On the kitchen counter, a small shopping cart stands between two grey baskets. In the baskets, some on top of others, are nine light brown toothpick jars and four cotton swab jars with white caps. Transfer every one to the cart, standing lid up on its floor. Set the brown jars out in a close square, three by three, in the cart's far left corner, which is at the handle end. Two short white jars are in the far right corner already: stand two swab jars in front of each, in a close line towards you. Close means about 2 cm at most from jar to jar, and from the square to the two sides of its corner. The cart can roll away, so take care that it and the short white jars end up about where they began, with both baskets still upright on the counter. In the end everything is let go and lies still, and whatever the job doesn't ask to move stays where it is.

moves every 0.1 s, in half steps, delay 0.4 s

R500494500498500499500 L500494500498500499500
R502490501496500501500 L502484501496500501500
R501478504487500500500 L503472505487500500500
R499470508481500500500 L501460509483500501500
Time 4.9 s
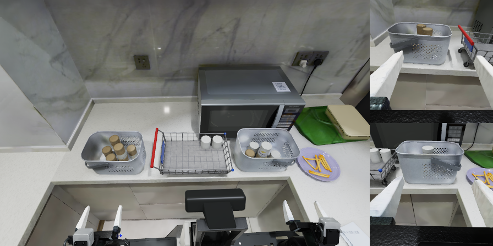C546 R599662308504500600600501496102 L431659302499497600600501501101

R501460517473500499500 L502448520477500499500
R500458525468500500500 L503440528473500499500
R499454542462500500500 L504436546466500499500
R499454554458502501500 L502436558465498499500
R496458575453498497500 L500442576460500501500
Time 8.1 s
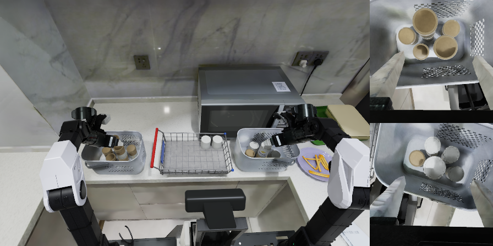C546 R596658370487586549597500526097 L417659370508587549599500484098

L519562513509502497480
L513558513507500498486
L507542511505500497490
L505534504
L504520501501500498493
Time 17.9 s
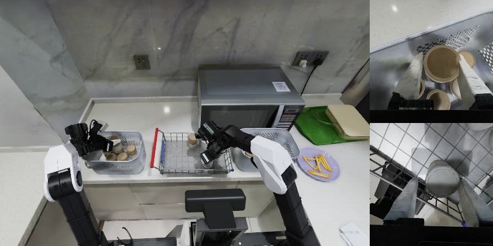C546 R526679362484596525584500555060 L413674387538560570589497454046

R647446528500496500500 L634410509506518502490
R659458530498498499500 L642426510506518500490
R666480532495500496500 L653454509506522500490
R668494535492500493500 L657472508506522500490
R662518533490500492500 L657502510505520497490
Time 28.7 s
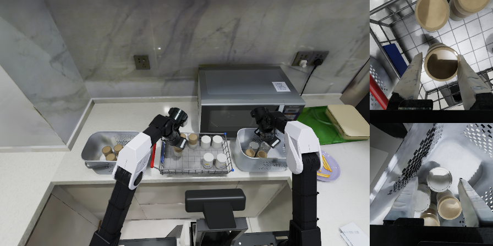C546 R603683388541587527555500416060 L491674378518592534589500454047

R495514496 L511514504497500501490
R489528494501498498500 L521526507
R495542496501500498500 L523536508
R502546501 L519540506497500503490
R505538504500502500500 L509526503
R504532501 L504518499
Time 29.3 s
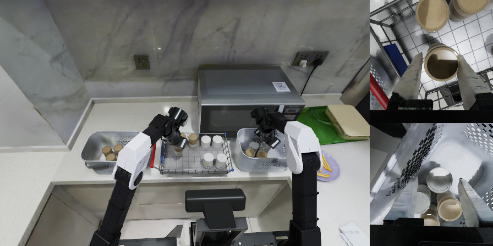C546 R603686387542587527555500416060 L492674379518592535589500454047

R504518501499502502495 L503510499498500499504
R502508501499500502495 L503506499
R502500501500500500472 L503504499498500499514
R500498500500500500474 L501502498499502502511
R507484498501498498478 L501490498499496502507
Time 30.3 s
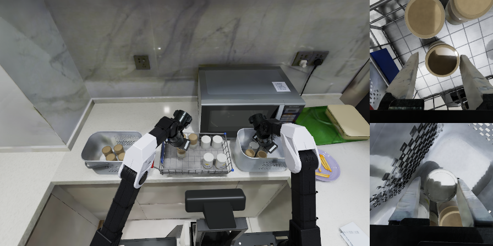C546 R604693387542587527556499417053 L494676379517592535590500457057

R416366493520456490490 L383452503511450497500
R392372489519454494490 L372466506511448499500
R369390488514452496490 L364484503508448501500
R360402489511452499490 L364492503508448501500
R352428488508450501490 L362500502506448502500
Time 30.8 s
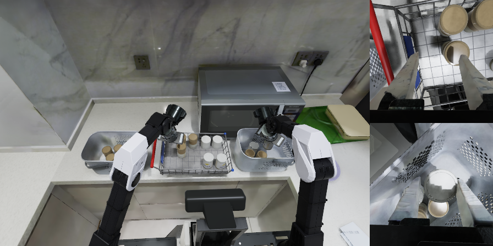C546 R600669386543578545575498434053 L480665380507589546599500486057

R346448486506450502490 L364504503503448503500
R343474483499450502490 L366514504503450503500
R339488484497448501490 L366522504504450501500
R340518486492448499490 L367534502500448500500
R341534485490450499490 L368542502499446502500
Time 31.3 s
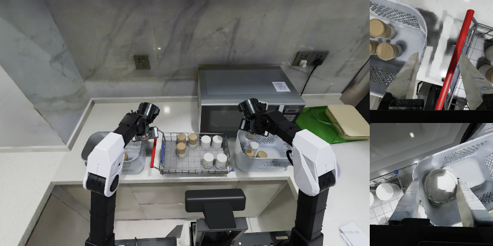C546 R568650383522574564595500468053 L448663381484585549595501531057

R351556486488450498490 L373556506497446501500
R359572487484448497490 L378568506496444501500
R396582488483456494490 L391568506496448501500
R427584492483464494490 L406564509496454499500
R465570497487476496490 L436550508496466499500
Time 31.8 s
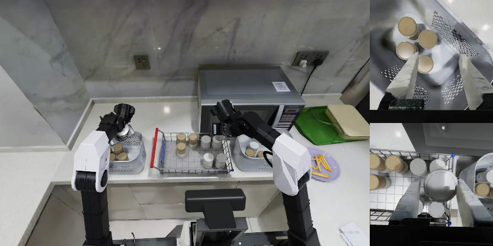C546 R532652380493577563599501511053 L418669382463584540572499569057

R491554501491486495490 L453538508496476499500
R502526501495494496490 L477520505498488499500
R503504503 L491508503
R499496502 L496504499
R498496499 L496502499
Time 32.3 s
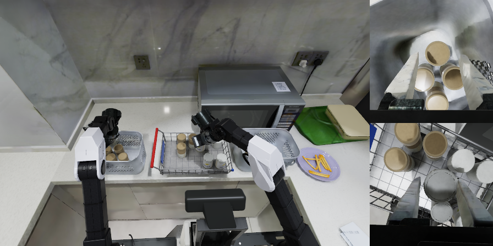C546 R516669378480585549592500538053 L398682384452585523544500590057

R498496499 L496502499
R498496499 L496502499
R498496499 L496504499
R500496500 L498504499
R500496500
R500496500
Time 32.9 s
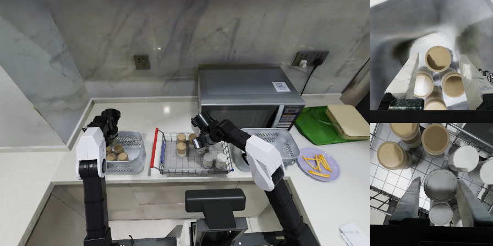C546 R517670378480586548592500538053 L397682385451584522542500591057

hold
hold
hold
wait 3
R500510500498494499490 L508512496500504500500
R502520501496488499490 L513526492
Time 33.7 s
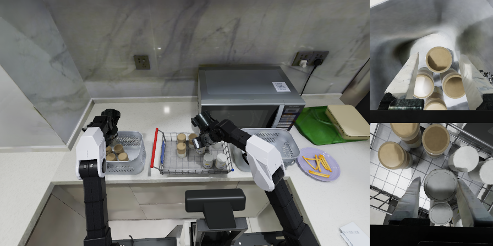C546 R517670378480585548592500539053 L397683384451585522542501591057

R519530500494490498490 L507544492
R537536502496494499490 L498550499
R542530501 L495542503
R538522500 L493534502498500499500
R524514498500498500490 L497520501497500501495
R518510497 L500508500500500500495
R511508499 L502500501500500500474
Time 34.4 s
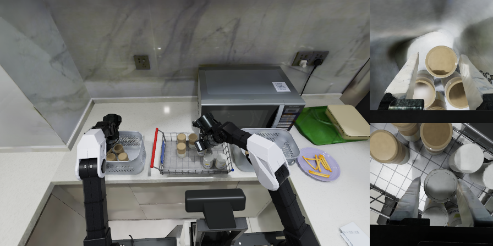C546 R521677378477587544589500546053 L397691384451584523542500591057

R506506500 L502496501500500500476
R503504499 L498480499501508503484
R503504499 L494464500503514503484
R500502500500500500514 L491422501508526507484
R500502500500500500508 L491388503513536513490
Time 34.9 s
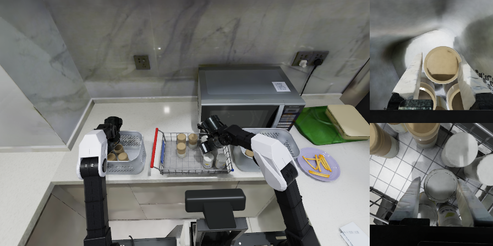C546 R524678378476586544588500547053 L397694384451585521542501591046

R501486496500502500506 L518366504519546513490
R503470492498504499500 L544366502518554510490
R521448501500510500500 L583380496513562506490
R539434511502516501500 L613388496511568504490
R585436518500524500500 L639408494506572500490
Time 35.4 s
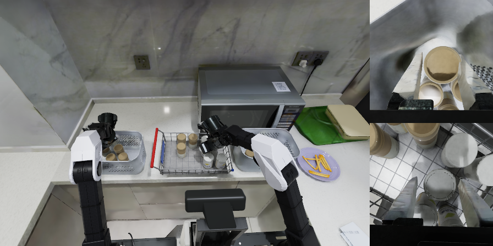C546 R524678378476586544588500547061 L396677385453580538565502576046

R620440525498528499500 L647422490504570499490
R649456527496532499500 L652440492501568498490
R657468529498532499500 L658448494499568497490
R663494525496532499500 L661464497496570499490
R663516523494534500500 L663478500496570501490
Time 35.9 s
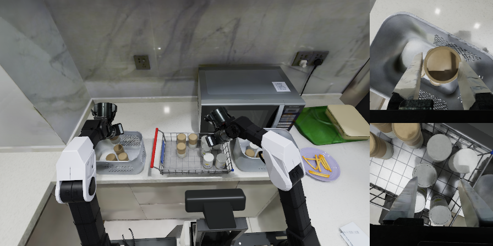C546 R538666380483587545594500535061 L422655383481577561596501528046

R645548521494534500500 L659510505493570502490
R628572522494532500500 L654532507491570503490
R592590514492526499500 L618554512491558503490
R566596511492522499500 L589564517493548502490
R538584506490516499500 L552556515495530503490
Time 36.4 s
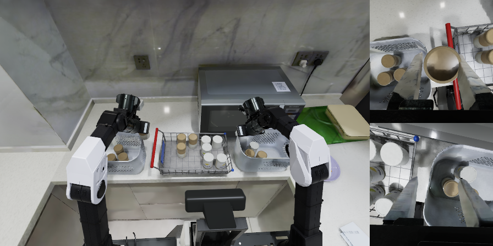C546 R574665387495588547600501509061 L460648383519579558595501468046

R520568503490512499500 L527542515497518501490
R508538501494506498500 L513518506500508500490
R504522499 L508498503
R503510499 L504492499
R503508499 L504492499
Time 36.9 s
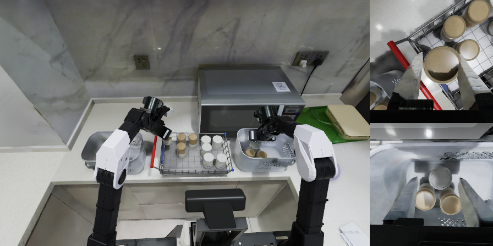C546 R587681390502590544600501493061 L478663386534584541578499437046

R503508499 L506492500
R503508499 L504494499
R502506501 L504496499
R500504500 L503496499
R500502500 L503496499
hold
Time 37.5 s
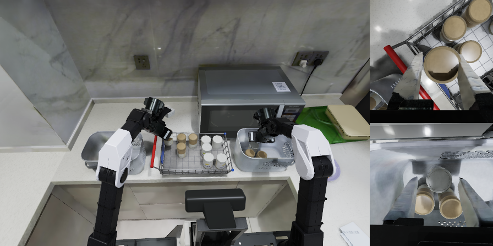C546 R588683390503590543600501493061 L479663386535584542577500436046

hold
hold
hold
R498514493 L497498501500504500490
R494528487 L497496503497506501490
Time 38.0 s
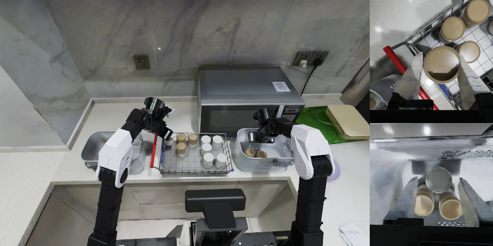C546 R588684390503591542600500492061 L479663386535584542577500436046

R495542490 L501514509497510501490
R496544501 L508536515497514503490
R498536506 L502568524495510503490
R501534503 L498586531496508499490
R501518503498500499494 L493576527
R500508500500500500494 L490566524498502499490
R498502499500500500472 L494544519
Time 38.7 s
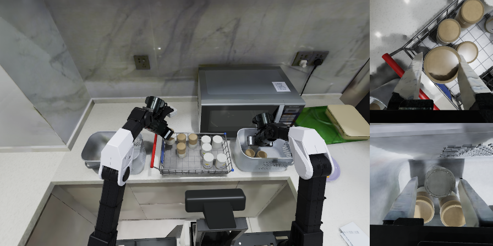C546 R588692390503590543600501492061 L482665388539584539570501429046

R498498499500500500475 L493530515501502498490
R502480501502496501480 L493518508
R504464499504492501480 L494512506
R509440499506490500481 L495510503498498499504
R512416502511488499490 L496508501
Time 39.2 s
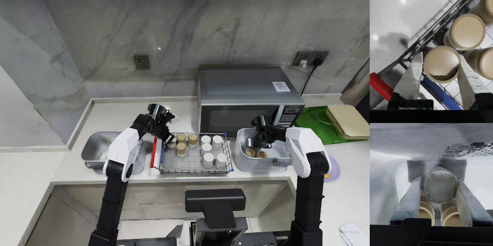C546 R588694390503591542600500491050 L482679393541583537567500426046

R508404501512486502490 L496508501498500499514
R504400499512486502490 L496506501498500499512
R496394494512484502490 L489490496497498501507
R485386489510480501490 L484472490
R463382485510474501490 L468446487499494502500
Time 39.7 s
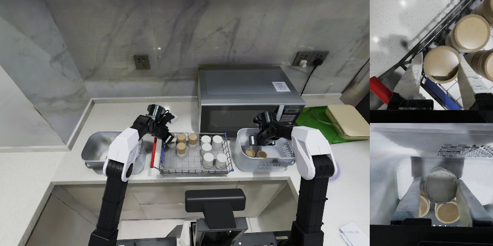C546 R589684389500590543600500501050 L481679393542583537567500426050

R444380483512470502490 L457422483502490501500
R417398483511466504490 L423414485501482503500
R400412483511464504490 L397420487499474504500
R384442482508462503490 L364452490494464506500
R377464484506462502490 L346478493491460508500
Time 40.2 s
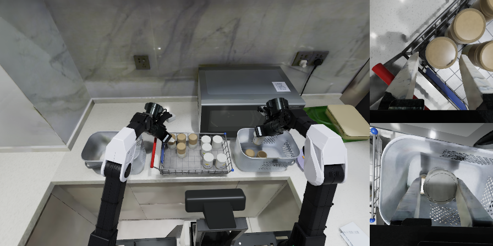C546 R585661386491588547598500519050 L477672391540584536570498428057

R377504484498462499490 L340514493487456508500
R380526485494462498490 L343536496484454509500
R399550487491468497490 L358566495478456508500
R415564488491474495490 L368588496477458505500
R444560492493484496490 L393594498478466503500
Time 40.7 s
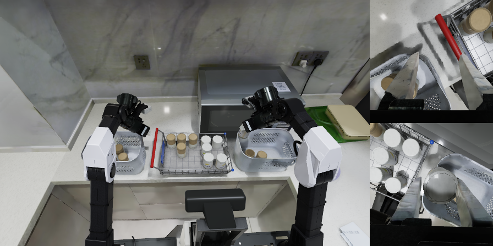C546 R557648381474585546587500549050 L442662388521588542589501454057

R463548492493490496490 L415588497480470502500
R482524496497494497490 L446564499487480502500
R492508499 L465548499491488501500
R496498501 L481526500496494501500
R496496501 L490512499
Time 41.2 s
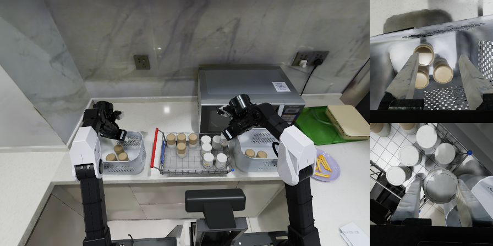C546 R543660379471589535579501562050 L417677388507594533598500481057

R496496501 L496506499
R496496499 L498506499
R498496499 L498506499
L498506499
L498504499
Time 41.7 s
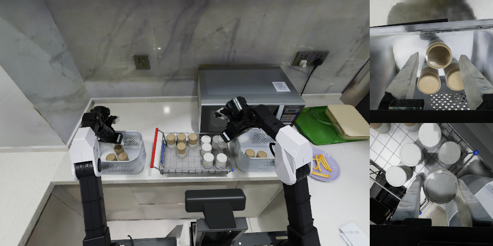C546 R542661379471589535578501563050 L412683388504595530599500486057

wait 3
R499492504502496501490 L501514498
R499486508501494503490 L499528496
R495516503496494499490 L502542494497500501500
R488552498493494496490 L504546495
R488586492492496493490 L505534497
R489592490491500495490 L506524496
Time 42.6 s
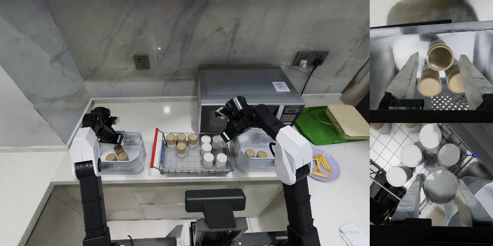C546 R541658379469588536576500565050 L412687388504595530599500486057

R496580488493504496490 L504506499500500500495
R497560495 L504498499500500500495
R499540496 L504494501500502500474
R502530494498504499490 L504494501500502500476
R501516496 L501478503502502501484
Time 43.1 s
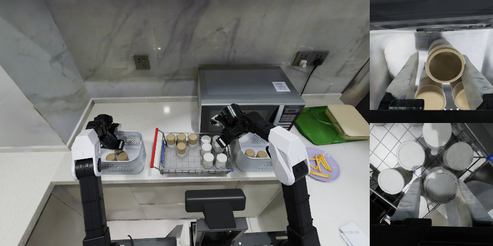C546 R539674379472590532575500566050 L411695387504596528599500488056

R501508498 L499462504503502499484
L499432504504504499484
L501408504507508498490
R501502498500502500514 L509392499513510498490
R501502498500502500511 L515388494518510497490
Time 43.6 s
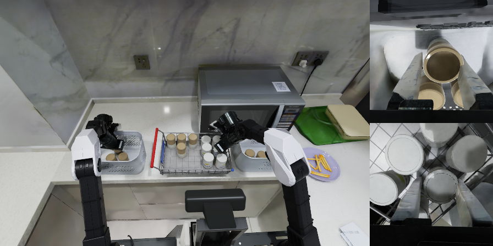C546 R539680379472590532576500565050 L412693386504596527599499488047

R503484497500498500508 L544380477520516498490
R505468497499494502500 L566372472522520497490
R516448497499488502500 L597382463520524496490
R527436494501484503500 L620398462516528497490
R568432498503472503500 L636426459509530497490
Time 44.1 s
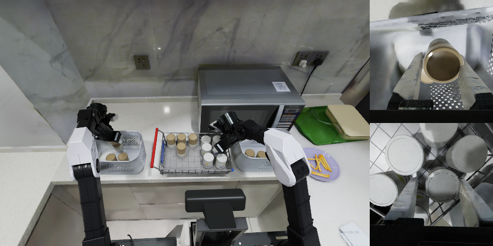C546 R539680378473591532576500565061 L414671385508594534598499480046

R601430500503460503500 L640444460507530498490
R634456509503458503500 L648464461504532499490
R643482514503456503500 L652482462500534500490
R629530512497464501500 L646514469495534503490
R607564513495470503500 L638536479492534506490
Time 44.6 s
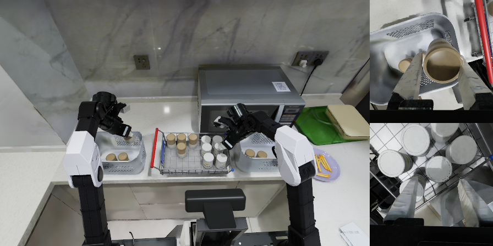C546 R548666376464590524556500583061 L441650377518589542592500460046

R577596505491478501500 L606556493491528508490
R554610501489484501500 L579570503489522509490
R532592498491490501500 L544556506491514508490
R520568498493494502500 L523542508492508504490
R509536499 L511520506
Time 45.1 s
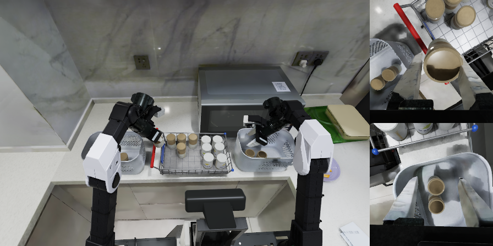C546 R575673378455588513521496598061 L475655371526592531577500436046

R504516499 L506502502
R502508501 L504494499
R502506501 L504494499
R503506499 L503494499
R503506499 L503494497
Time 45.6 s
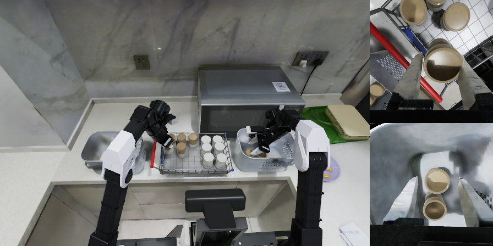C546 R578683378454588509517499599061 L479663372524594525575499434046

R502504501 L503496497
L503496499
hold
hold
hold
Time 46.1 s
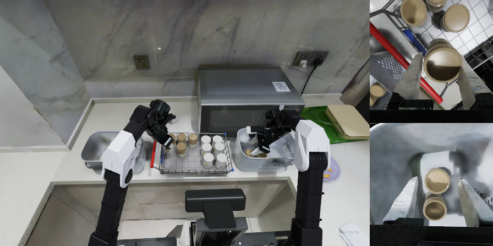C546 R578683378454588508517499599061 L479663372524594525575499433046

hold
R489508501499500496500 L507504485498504506490
R478518503499498491500 L516508472495506509490
R477530501498498493500 L517524474496508507490
R479542495 L511540485496508505490
R503544492497500501500 L494560517497506503490
